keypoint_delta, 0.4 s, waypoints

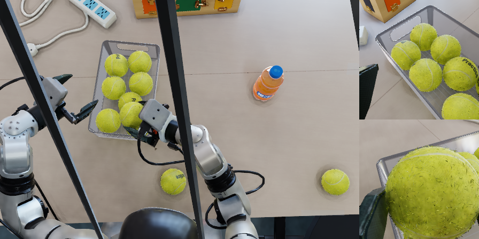R -107 801 221, -85 35 41, 45 7 89, 62. L -222 752 268, 60 44 67, 72 7 -69, 81. Camera 932, 0 97 26, 100 0 0

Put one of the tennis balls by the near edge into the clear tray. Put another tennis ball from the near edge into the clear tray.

R463529506510509510490504479 L500497500504498498498497504
